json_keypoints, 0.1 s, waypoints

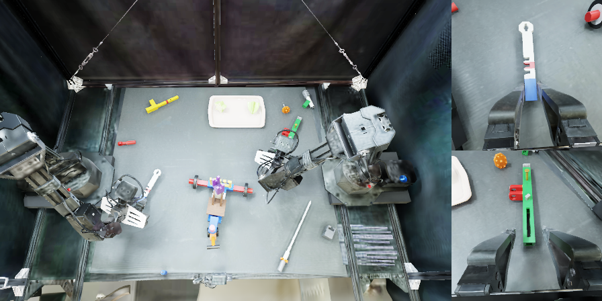R 96 -235 45, 72 -42 -56, -46 -89 7, 35. L -70 260 35, 62 -29 -73, -42 -91 0, 16. Camera -319 -5 974, 41 -2 -91, -2 -100 2
{"right": {"points": [9.5, -185.2, 111.4, 108.5, -210.5, 42.7, 83.3, -259.5, 46.6]}, "left": {"points": [-144.8, 295.1, 122.9, -77.9, 244.0, 35.4, -62.5, 276.9, 35.5]}}

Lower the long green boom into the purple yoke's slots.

{"right": {"points": [15.2, -189.1, 104.9, 115.0, -212.8, 36.6, 89.9, -262.7, 40.3]}, "left": {"points": [-145.6, 294.6, 123.0, -75.5, 250.6, 35.5, -67.0, 268.7, 35.5]}}
